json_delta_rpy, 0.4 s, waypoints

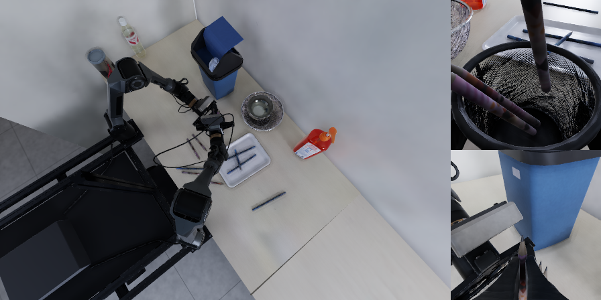R 375 58 169, 49 81 -31, 86 -52 -1, 7. L 373 64 67, 23 -88 -41, -97 -26 0, 86. Camera 191 -265 911, 16 21 -97, 79 -61 0

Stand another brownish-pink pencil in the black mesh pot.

{"right": {"position": {"x": 5.3, "y": -1.7, "z": -29.3}, "rotation": {"roll": 0.9, "pitch": -1.3, "yaw": -1.0}, "grip": 0.00}, "left": {"position": {"x": 0.0, "y": -0.2, "z": 0.1}, "grip": 0.70}}
